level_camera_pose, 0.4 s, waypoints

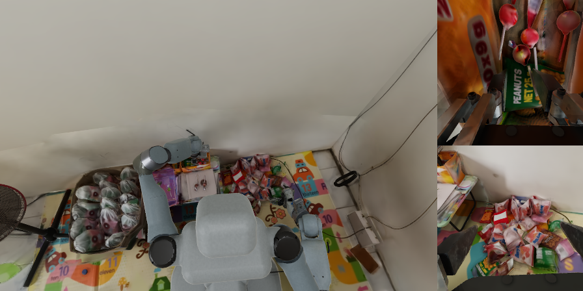R 298 1249 413, -32 57 76, 92 0 39, 101. L -180 1400 657, -11 99 13, 9 14 -99, 32. Camera 1635, -1 88 48, 100 1 0
R575812353468557576592500539101 L455850414489599513509514401032

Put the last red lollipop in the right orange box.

L456839413489599513509514401032
